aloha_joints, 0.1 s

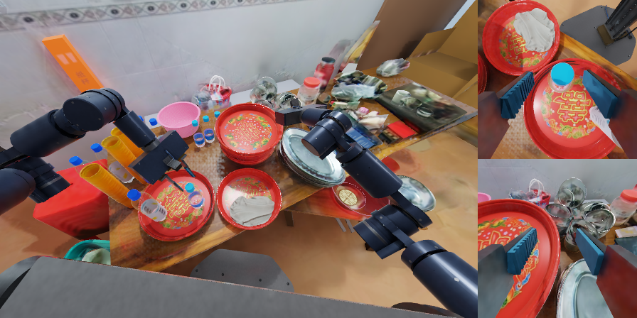R joints 151 -99 40 63 9 -58 -146, 763 -114 285, 81 31 -50, 37 -93 2, 45. L joints -139 -59 147 -115 -80 88 43, 412 225 222, -17 -45 -88, -92 39 -3, 57. Torso joints 555. Base. Head 7 53. Camera 154 11 715, 60 7 -79, 12 -99 0
[-2.421, -1.022, 2.570, -2.001, -1.388, 1.533, 0.746, 0.62, 2.640, -1.735, 0.701, 1.093, 0.159, -1.014, -2.556, 0.48, 0.555, 0.000, 0.000, 0.000, 0.118, 0.918]

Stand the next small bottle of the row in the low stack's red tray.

[-2.436, -1.026, 2.560, -2.002, -1.402, 1.547, 0.736, 0.61, 2.640, -1.735, 0.701, 1.093, 0.159, -1.014, -2.556, 0.47, 0.555, 0.000, 0.000, 0.000, 0.118, 0.917]
